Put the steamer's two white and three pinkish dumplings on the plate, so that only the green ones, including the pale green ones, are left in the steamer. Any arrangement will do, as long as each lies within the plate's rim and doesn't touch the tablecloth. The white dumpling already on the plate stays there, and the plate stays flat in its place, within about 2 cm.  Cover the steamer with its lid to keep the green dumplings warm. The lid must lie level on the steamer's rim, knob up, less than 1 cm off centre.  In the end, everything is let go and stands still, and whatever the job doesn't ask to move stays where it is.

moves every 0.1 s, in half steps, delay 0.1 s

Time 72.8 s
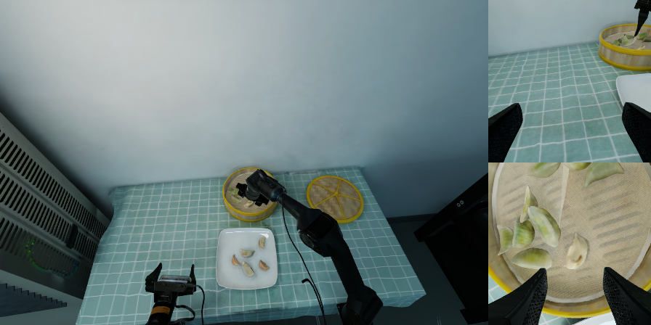C550 R501713377493596527585520451055 L439703305500535594600508497099

hold
R500522503503510494494
R500540506506520489494
R500538506506518489494
R497546508505512490500
R494542511505504493500
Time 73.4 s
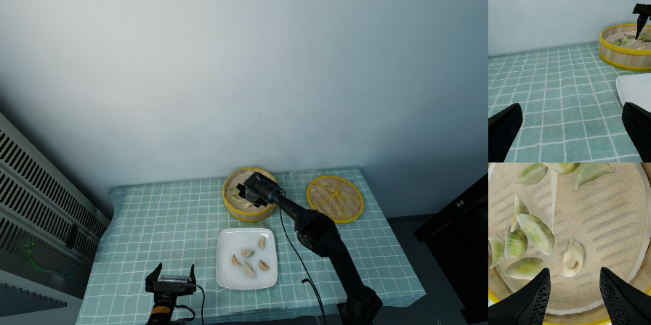C550 R502717377500596529581517444048 L439703305500535594600508497099

R494540514503502494500
R494536514503502494500
R494528511
R494520508
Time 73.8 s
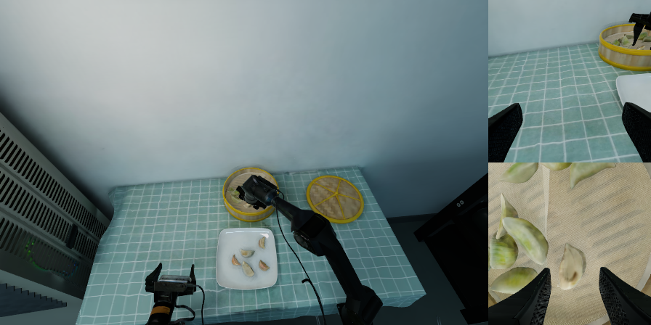C550 R502722379503596529580515441047 L439703305500535594600508497099

R494520508
R492520510
R494522511
R494522511
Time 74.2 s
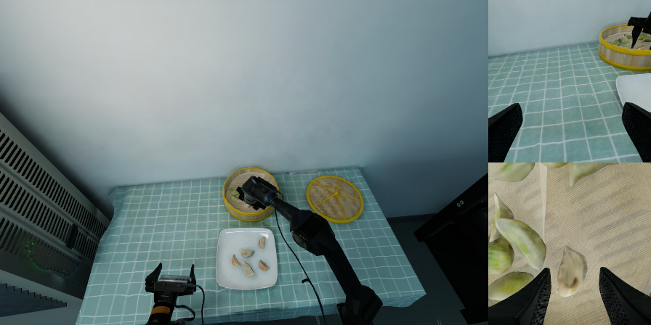C550 R502725379503596529579515441047 L439703305500535594600508497099

R495518510
R495512507
R495508507
R497508506
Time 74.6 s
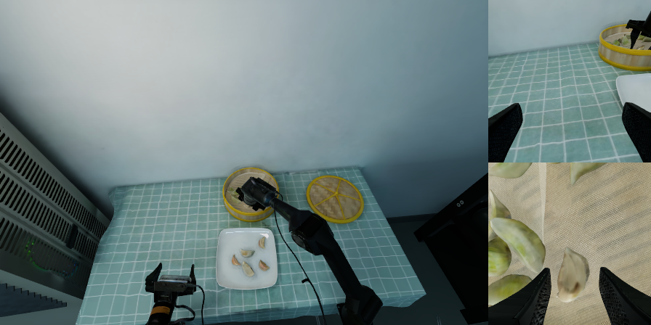C550 R501726380503596529580515441047 L439703305500535594600508497099

R497508506
R497508506
R498506504
R497504503
